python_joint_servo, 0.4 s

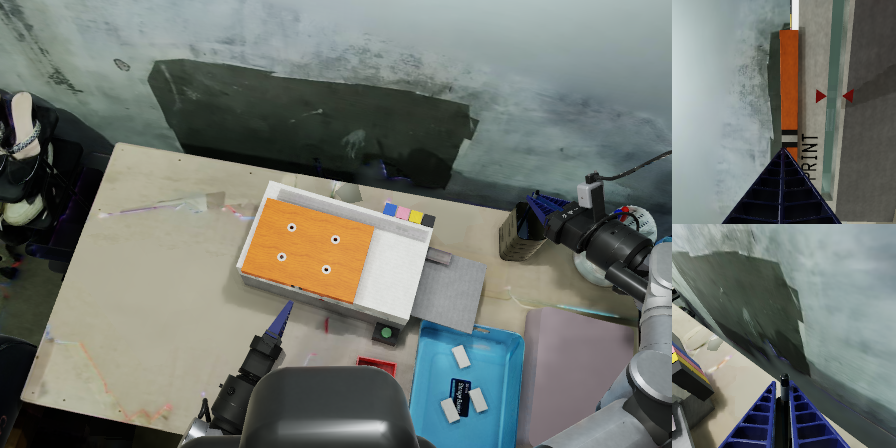R joints -43 -70 52 -39 9 -56 0, 533 -439 180, 75 53 -39, 49 -85 -20, 14. L joints 26 11 -27 -110 159 19 -16, 330 41 147, 87 -49 1, 1 -1 -100, 0. Camera 76 -23 1221, 36 -2 -93, -2 -100 2
right.servo_j([-0.756, -1.227, 0.908, -0.680, 0.160, -0.977, 0.008])
right.gripper.move(0.014)
left.servo_j([0.462, 0.188, -0.471, -1.924, 2.780, 0.330, -0.277])
left.gripper.move(0.000)

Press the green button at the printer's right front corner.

right.servo_j([-0.754, -1.227, 0.908, -0.683, 0.159, -0.969, 0.001])
right.gripper.move(0.060)
left.servo_j([0.462, 0.189, -0.471, -1.928, 2.780, 0.330, -0.277])
